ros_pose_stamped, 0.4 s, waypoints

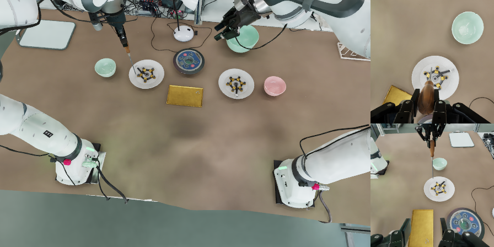R 452 -86 419, -2 71 -71, 100 2 -1, 49. L 456 321 322, 0 0 -100, 88 47 0, 24. Camera -230 -12 1044, 40 3 -92, 9 -100 1
right_pose: {position: {x: 0.4522, y: -0.0857, z: 0.4188}, orientation: {x: -0.647, y: -0.659, z: -0.267, w: 0.276}}
right_gripper: {position: 0.0488}
left_pose: {position: {x: 0.4562, y: 0.3211, z: 0.3220}, orientation: {x: -0.517, y: -0.856, z: 0.000, w: 0.002}}
left_gripper: {position: 0.0245}

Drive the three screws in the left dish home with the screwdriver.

right_pose: {position: {x: 0.4525, y: -0.0863, z: 0.4187}, orientation: {x: -0.644, y: -0.663, z: -0.269, w: 0.272}}
right_gripper: {position: 0.0485}
left_pose: {position: {x: 0.4545, y: 0.3239, z: 0.3223}, orientation: {x: -0.517, y: -0.856, z: -0.004, w: 0.001}}
left_gripper: {position: 0.0000}
